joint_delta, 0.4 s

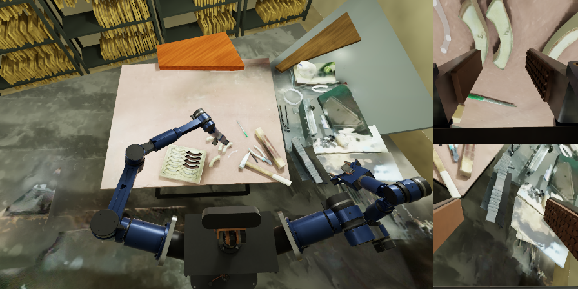R joints 89 -64 -147 89 140 -21, 244 -505 348, 59 -1 -81, 49 -80 36, 74. L joints -1 88 -42 85 -57 -17, 555 -11 68, 27 -22 -94, 63 78 0, 45. Camera -123 43 1332, 46 -1 -89, -4 -100 0

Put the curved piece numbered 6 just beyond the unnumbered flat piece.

L501462418532495431501
